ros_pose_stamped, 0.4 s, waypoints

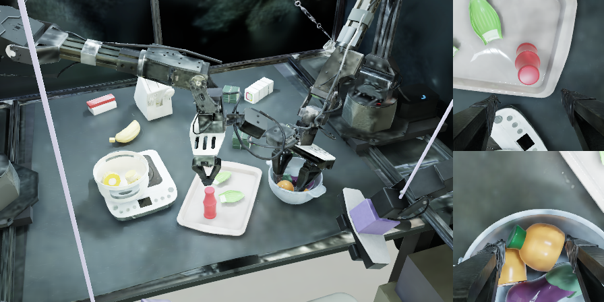R -178 -159 36, -22 40 -89, 92 39 -5, 47. L -175 20 124, -3 -6 -100, -94 34 1, 48. Camera -857 203 744, 74 -24 -62, -31 -95 0
right_pose: {position: {x: -0.1781, y: -0.1592, z: 0.0364}, orientation: {x: -0.541, y: -0.807, z: -0.111, w: 0.208}}
right_gripper: {position: 0.0467}
left_pose: {position: {x: -0.1749, y: 0.0198, z: 0.1244}, orientation: {x: 0.574, y: -0.818, z: 0.016, w: 0.029}}
left_gripper: {position: 0.0480}

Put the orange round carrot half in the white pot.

right_pose: {position: {x: -0.1722, y: -0.1679, z: 0.0840}, orientation: {x: -0.542, y: -0.807, z: -0.111, w: 0.208}}
right_gripper: {position: 0.0021}
left_pose: {position: {x: -0.1879, y: 0.0920, z: 0.1431}, orientation: {x: 0.533, y: -0.846, z: 0.012, w: 0.027}}
left_gripper: {position: 0.0484}
